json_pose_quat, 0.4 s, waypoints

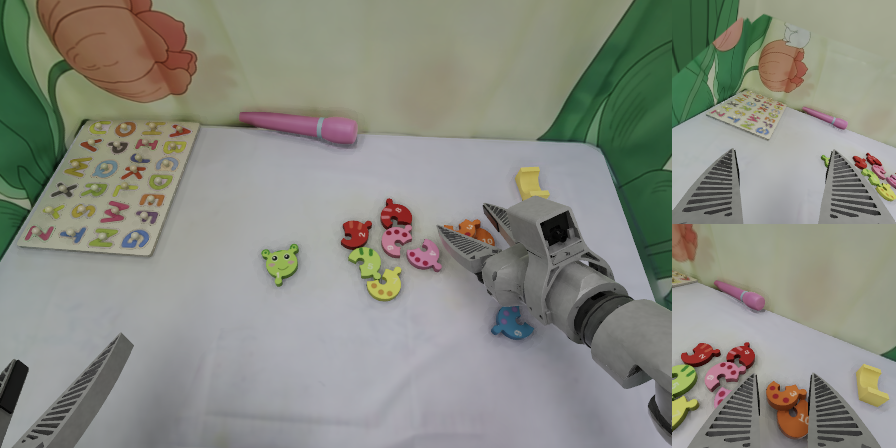R 591 -175 54, 77 28 -57, 43 -89 14, 68. L 350 273 156, 92 4 -39, 16 -94 29, 119. Camera 268 -11 562, 52 5 -85, 5 -100 -3
{"right": {"position": [0.591, -0.175, 0.054], "rotation": [0.041, -0.856, -0.230, -0.462], "gripper": 0.068}, "left": {"position": [0.350, 0.273, 0.156], "rotation": [0.078, 0.821, 0.150, 0.545], "gripper": 0.119}}

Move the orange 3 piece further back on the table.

{"right": {"position": [0.600, -0.175, 0.050], "rotation": [0.045, -0.858, -0.230, -0.457]}}
